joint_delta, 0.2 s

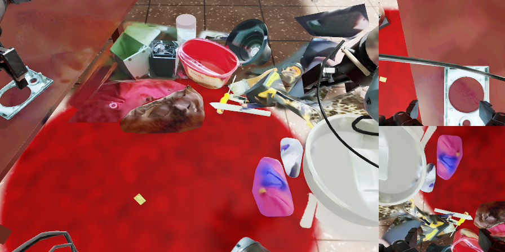R joints 56 -119 111 -100 -74 -37, 411 -279 392, 40 8 -91, -11 99 3, 88. L joints 94 -92 87 -82 -88 33, 448 427 368, -6 3 -100, 47 88 0, 88. Camera -4 -1 820, 59 2 -81, 2 -100 0

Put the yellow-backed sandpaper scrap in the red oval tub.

R685616517411458564500 L500500500500500500499
